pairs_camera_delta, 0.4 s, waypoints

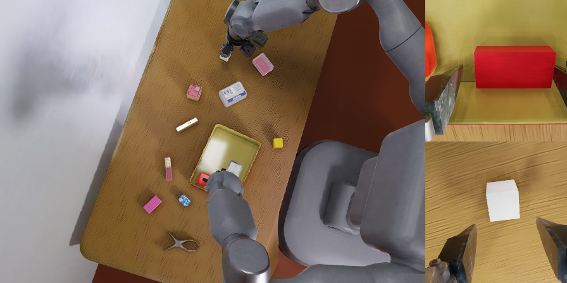R 49 -333 1451, -17 8 98, -48 87 -15, 50. L 35 183 1416, 0 17 99, 90 43 -7, 71. Camera 1448, 0 -17 -99

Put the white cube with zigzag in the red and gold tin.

R: position x=+0 y=+6 z=+36 rotation rx=+0.0 ry=+0.0 rz=-0.5 grip=-7 | L: position x=+0 y=-3 z=-17 rotation rx=+0.3 ry=+0.0 rz=+0.0 grip=-8
